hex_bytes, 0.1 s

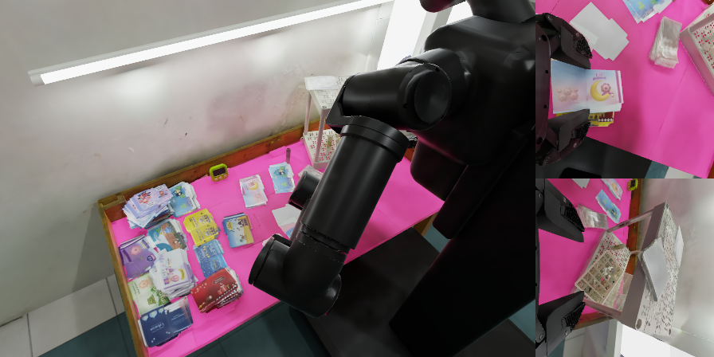R 431 713 858, -53 58 62, 77 2 64, 82. L 182 861 590, 24 90 35, 84 -1 -55, 71. Camera 919, 0 73 68, 100 0 0

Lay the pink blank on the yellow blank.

8008008008008008000007E281F845806808807357
